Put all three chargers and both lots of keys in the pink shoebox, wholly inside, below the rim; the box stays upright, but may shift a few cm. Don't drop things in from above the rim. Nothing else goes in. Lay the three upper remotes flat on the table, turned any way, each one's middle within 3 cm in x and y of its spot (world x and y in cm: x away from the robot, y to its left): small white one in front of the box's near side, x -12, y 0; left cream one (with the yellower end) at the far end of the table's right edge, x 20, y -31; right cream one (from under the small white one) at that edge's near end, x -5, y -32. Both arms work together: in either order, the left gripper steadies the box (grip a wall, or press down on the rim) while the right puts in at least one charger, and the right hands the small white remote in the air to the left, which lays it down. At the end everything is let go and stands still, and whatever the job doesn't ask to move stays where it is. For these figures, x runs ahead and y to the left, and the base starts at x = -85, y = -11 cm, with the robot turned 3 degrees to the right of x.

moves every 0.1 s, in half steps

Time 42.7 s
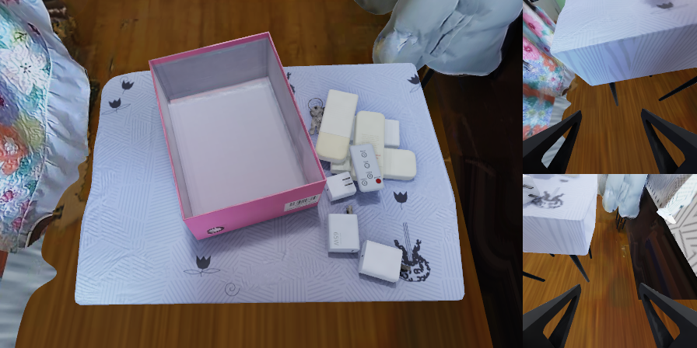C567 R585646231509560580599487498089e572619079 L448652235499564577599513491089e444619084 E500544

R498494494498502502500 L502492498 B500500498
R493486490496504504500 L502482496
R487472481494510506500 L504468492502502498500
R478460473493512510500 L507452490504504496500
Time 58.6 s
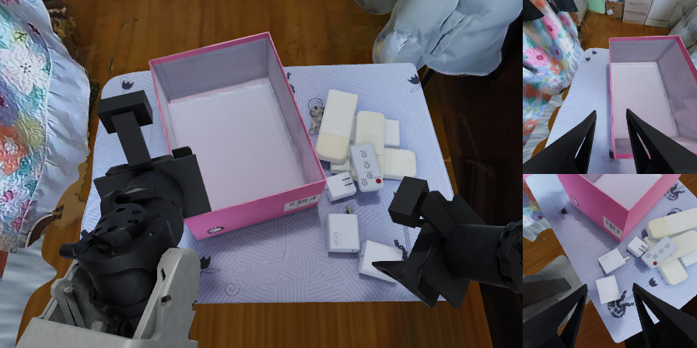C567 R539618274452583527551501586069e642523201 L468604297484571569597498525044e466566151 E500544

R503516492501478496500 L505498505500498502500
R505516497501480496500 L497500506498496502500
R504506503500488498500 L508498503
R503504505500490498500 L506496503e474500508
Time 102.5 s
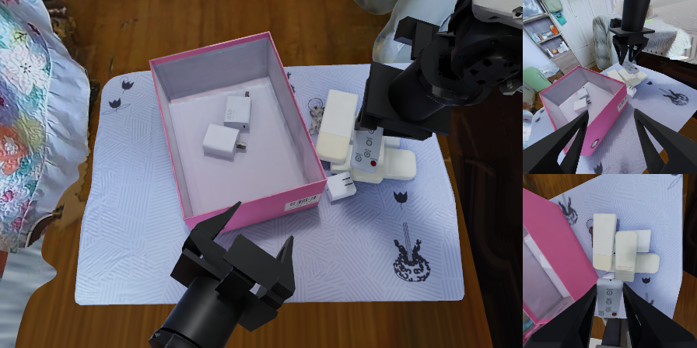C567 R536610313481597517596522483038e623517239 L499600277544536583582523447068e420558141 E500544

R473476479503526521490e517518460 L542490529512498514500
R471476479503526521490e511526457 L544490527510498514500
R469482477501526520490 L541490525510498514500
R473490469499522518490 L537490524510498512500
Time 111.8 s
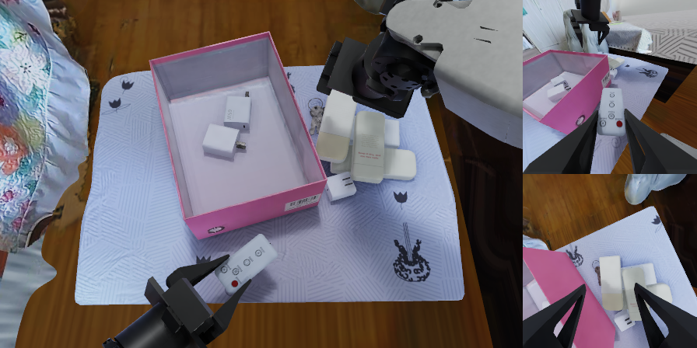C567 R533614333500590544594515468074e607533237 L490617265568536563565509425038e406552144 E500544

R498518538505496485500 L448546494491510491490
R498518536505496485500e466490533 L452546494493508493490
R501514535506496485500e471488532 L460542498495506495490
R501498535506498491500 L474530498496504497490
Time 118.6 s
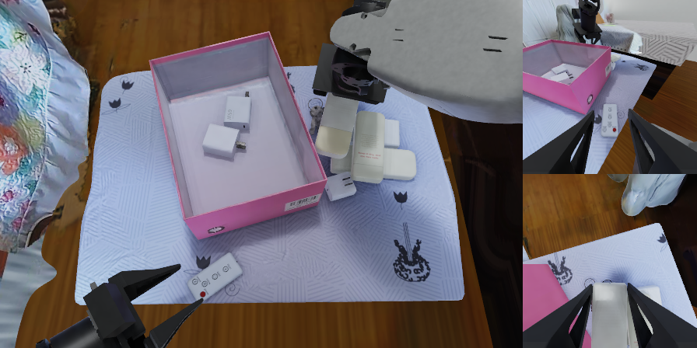C567 R533624342513589545597499474052e596527251 L476617261575535556560499420050e397547143 E500544

R500494500
R498494500
R498494500
R498494500
R500496500
R500496500
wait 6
R500496502
hold
hold
hold
R502498502500496500490
R504498503500492500490
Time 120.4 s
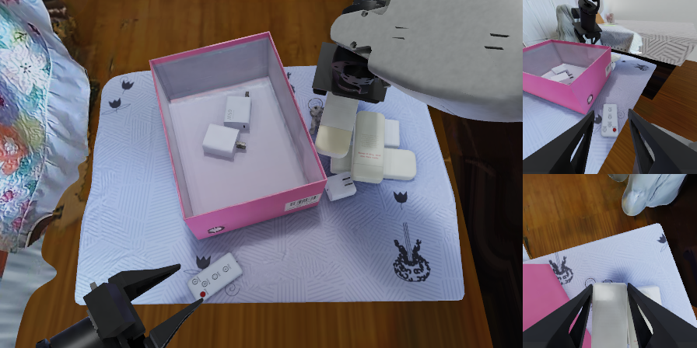C567 R533623342512589544597500475052e596526251 L476617261575535556560499420050e397547143 E500544

R511496510502484500490
R518496515502478500490
R525496518500470498490
R529496521500466498490
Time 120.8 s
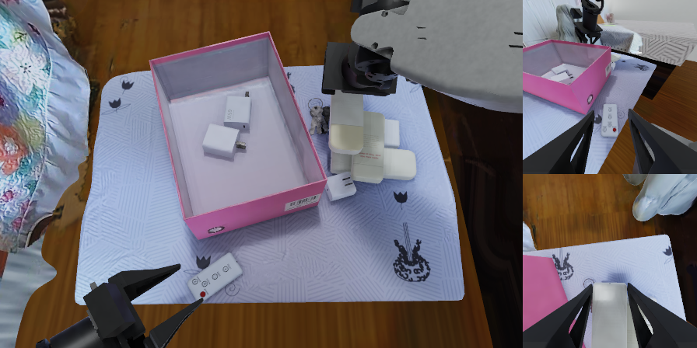C567 R534624344502589546600501494052e600523252 L476617261575535556560499420050e397547143 E500544

R530492525502466498490
R536492526502466498490
R534492526502464498490
R532492527502464498490
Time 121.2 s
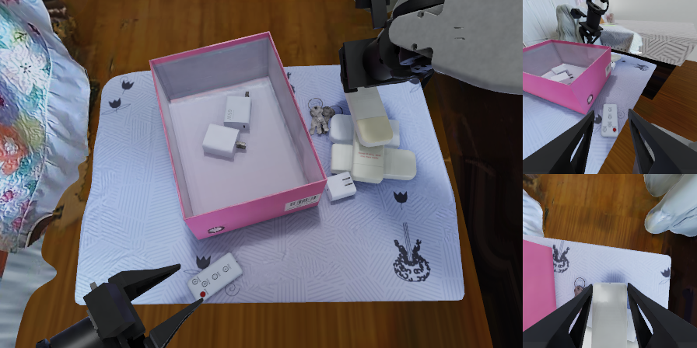C567 R539624348489588546598501521052e604518253 L476617261575535556560499420050e397547143 E500544

R532492527502466498490
R530492527502466498490
R530494527500466498490e504494501
R532496527500466498490e498500498
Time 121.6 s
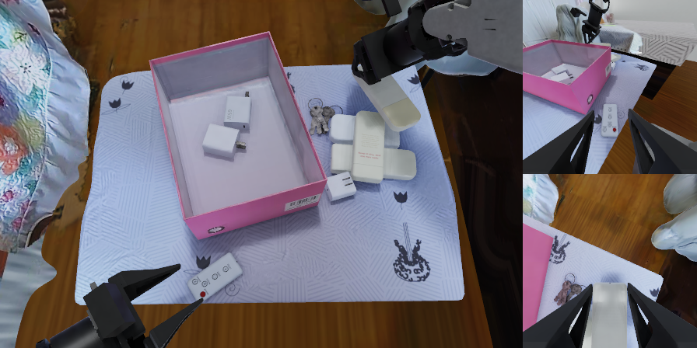C567 R543622354477588542589501546052e606515255 L476617261575535556560499420050e397547143 E500544

R531508519500468498490
R529518511499468496490
R522520514500476498490
R505520517502480500490e465522501
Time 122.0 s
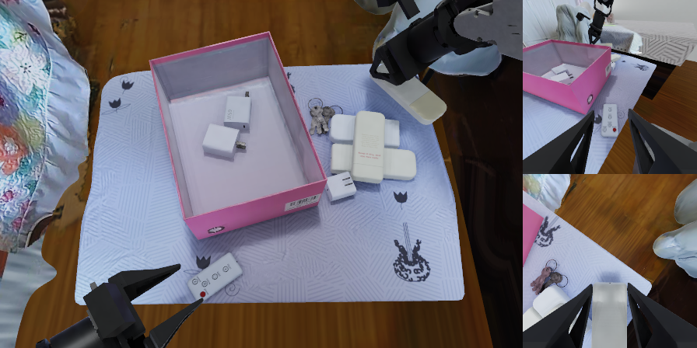C567 R551627355472589536579500561052e605515256 L476617261575535556560499420050e397547143 E500544

R494524513502488500490e462532494
R492534497
R497542481496496499490
R500532486
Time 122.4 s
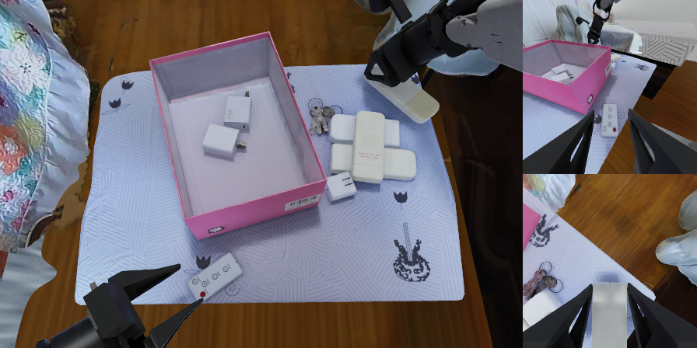C567 R550632357469588535575500566052e598520256 L476617261575535556560499420050e397547143 E500544

R500518498
R498510502
R496512499e483516493
R495512495e485516492
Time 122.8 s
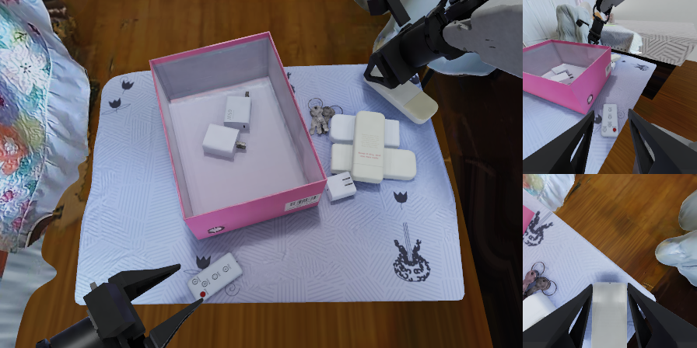C567 R550633359469588536575500566052e595522255 L476617261575535556560499420050e397547143 E500544

R498516489
R500516488
R499510492498498498515
R499504496500498500515
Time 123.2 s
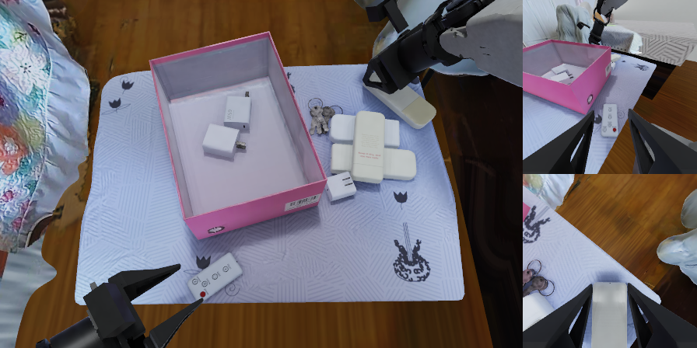C567 R550635357469588535575500566058e594523255 L476617261575535556560499420050e397547143 E500544

R498500498500498500514
hold
R501500496
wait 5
R500492498
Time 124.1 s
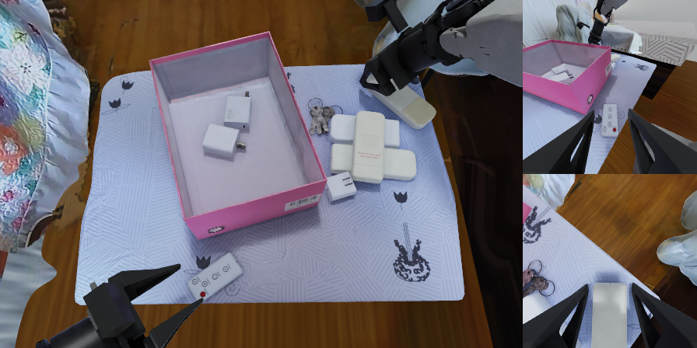C567 R550635358469588535575500566066e595523255 L476617261575535556560499420050e397547143 E500544

R500486498
R497474493500504500500
R503466492502508500500
R503462480502516500500
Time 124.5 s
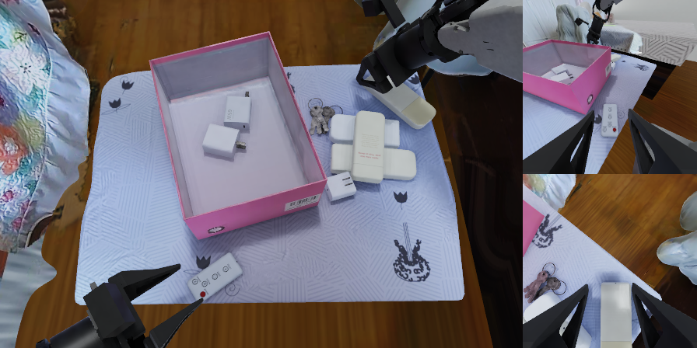C567 R548630356470588537577499564066e600522253 L476617261575535556560499420050e397547143 E500544

R505466468502522500500
R497482445500528502500
R496494435500532502500
R492502424498534502500
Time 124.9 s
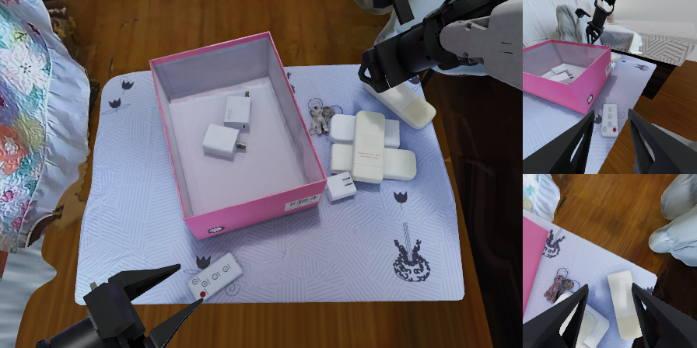C567 R547624350479586546589498545066e610523246 L476617261575535556560499420050e397547143 E500544

R492504424500534502500
R488502425500534502500e524536439
R489496431502536502500e515538442
R487498427500538502500
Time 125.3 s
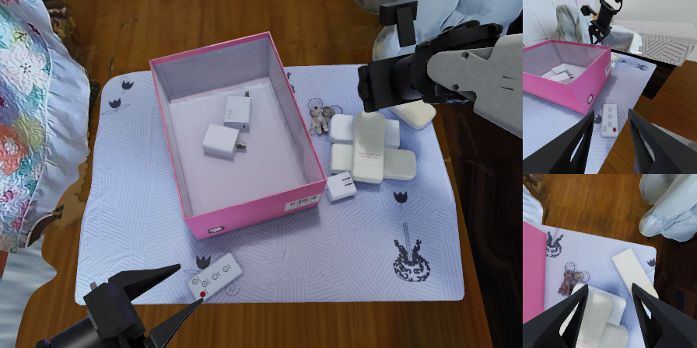C567 R546622339492585552598498519066e614529236 L476617261575535556560499420050e397547143 E500544

R484504421499534504500
R488508447498518502500
R493504456498516502500
R497490469502522500500
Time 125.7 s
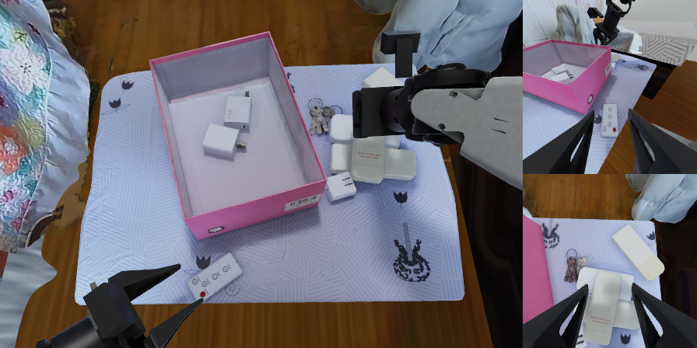C567 R545624328499585552600498505066e615533230 L476617261575535556560499420050e397547143 E500544

R489488468504522503500
R491500470500512502500
R494504473498510502505
R496500477500512500505
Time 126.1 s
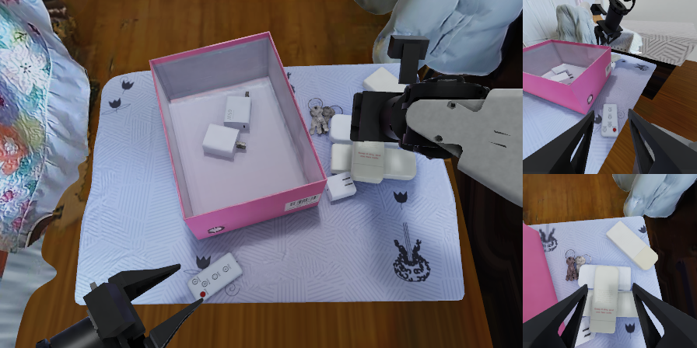C567 R545622324506584554600498491069e615534227 L476617261575535556560499420050e397547143 E500544

R490498476500510502500
R489496478500508502500
R495496483500508502500
R495498483500508502500
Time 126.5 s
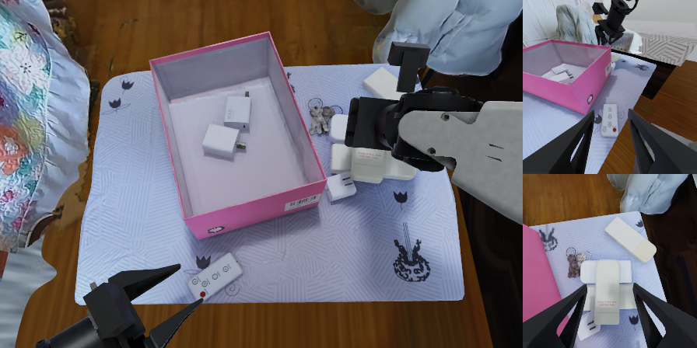C567 R544621321509584554599499485070e615536226 L476617261575535556560499420050e397547143 E500544

R495498481498510500500
R494500485498506500500
R491500492
R496498497
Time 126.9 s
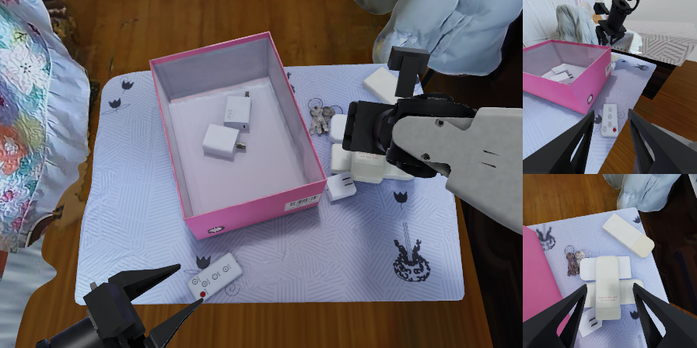C567 R543621319511584553598498482070e614537225 L476617261575535556560499420050e397547143 E500544

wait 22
R498504500498500502500
R496512501496498501500
R496530501494496501500
R500542502492496501500
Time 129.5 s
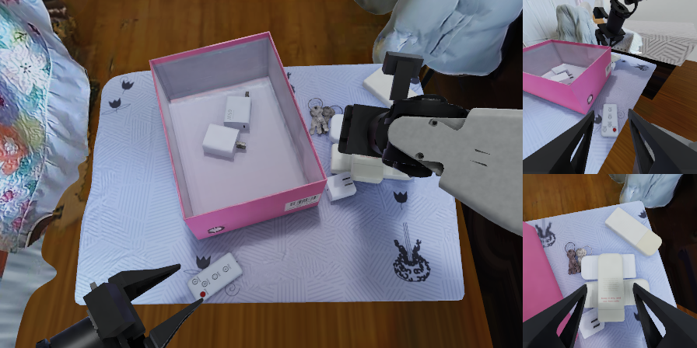C567 R542625319509586551599500483070e612538225 L476617261575535556560499420050e397547143 E500544

R502540502492498501500
R500534500
R500520502
R500510502
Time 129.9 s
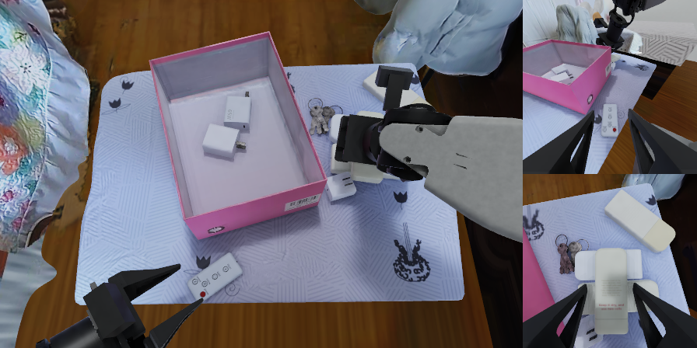C567 R542632319508587548599500484070e610539225 L476617261575535556560499420050e397547143 E500544

R502502502500500498460
R504498503500500498460
R504498503500500498460
R504498503500500500460
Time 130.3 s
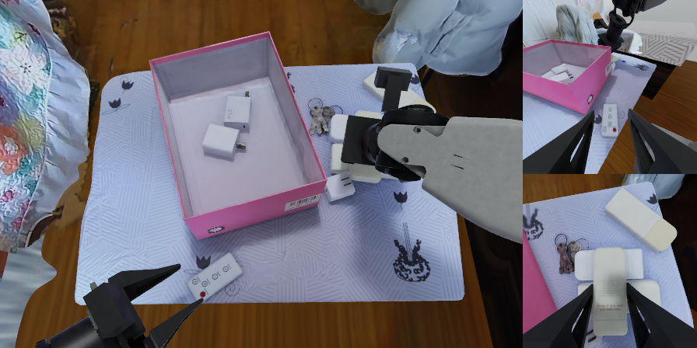C567 R542632319508588548599500484048e609539225 L476617261575535556560499420050e397547143 E500544

R504498503500500500460
R504498503500500498460
R504480503
R504462503
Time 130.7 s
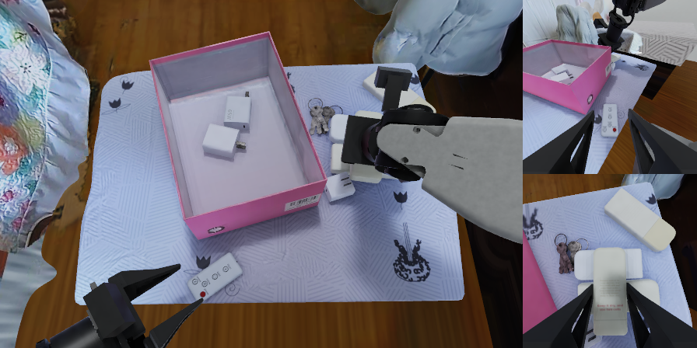C567 R541631318508588547599500484048e610539226 L476617261575535556560499420050e397547143 E500544

R502452502
R507448507
R512464512
R509482509
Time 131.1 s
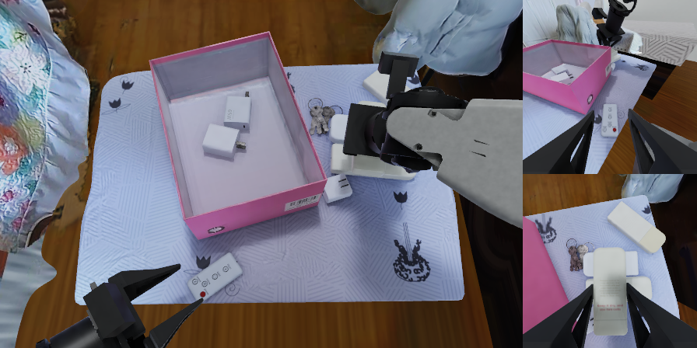C567 R541624319508588548599500484048e612537226 L476617261575535556560499420050e397547143 E500544

R506494503
R506496501
R504496503
R502496500
R502496502
R502496502
R500496502
R502496502
R502496502
R502496502
R502496502
R502496500
R500496500
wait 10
R505496495
R508496489
R516498474502498500490
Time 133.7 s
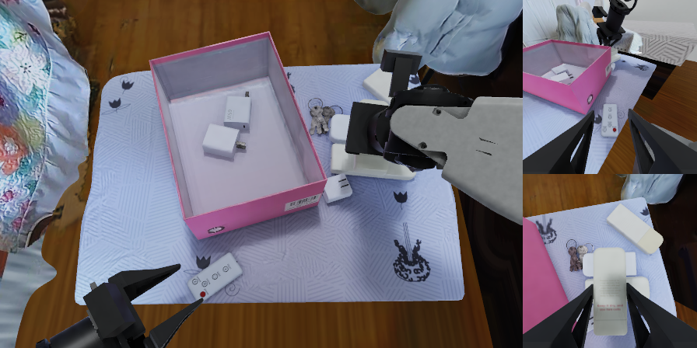C567 R542623318508587548599500484048e614537225 L476617261575535556560499420050e397547143 E500544

R524500463
R534500451504500499490
R539498446
R538500437502498498490
